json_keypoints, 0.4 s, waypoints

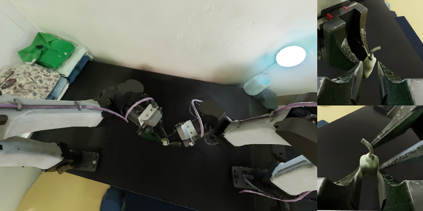R 104 -7 66, -47 87 -13, 86 49 16, 26. L 109 5 109, -50 -84 -20, -86 47 19, 26. Camera 48 1 571, 38 6 -92, 9 -100 -3
{"right": {"points": [160.6, -112.0, 82.1, 84.4, -18.5, 62.3, 123.6, 3.8, 69.8]}, "left": {"points": [169.3, 106.3, 133.5, 89.5, 15.9, 113.6, 129.3, -5.5, 104.8]}}

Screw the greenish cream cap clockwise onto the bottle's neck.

{"right": {"points": [160.9, -111.7, 69.1, 94.9, -13.1, 48.6, 112.1, -3.2, 50.5]}, "left": {"points": [139.7, 154.9, 169.3, 86.8, 46.7, 149.0, 130.8, 36.0, 142.4]}}
